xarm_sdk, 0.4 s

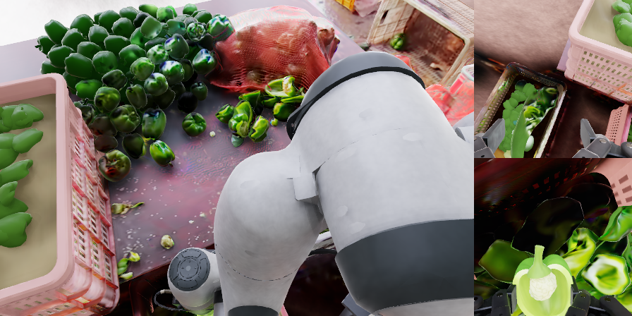R 305 -50 276, 0 -1 -100, -71 -70 0, 59. L 347 447 754, 48 1 -88, -1 -100 -2, 89. Camera 155 -11 1138, 41 -40 -82, -69 -73 1
right.set_servo_cartesian([305.1, -50.3, 275.9, 180.0, -0.4, -45.5])
right.set_gripper_position(560)
left.set_servo_cartesian([347.1, 447.0, 754.4, -178.7, -28.9, -0.9])
left.set_gripper_position(850)

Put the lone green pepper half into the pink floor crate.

right.set_servo_cartesian([303.0, -48.1, 275.8, 180.0, -0.1, -46.1])
right.set_gripper_position(692)
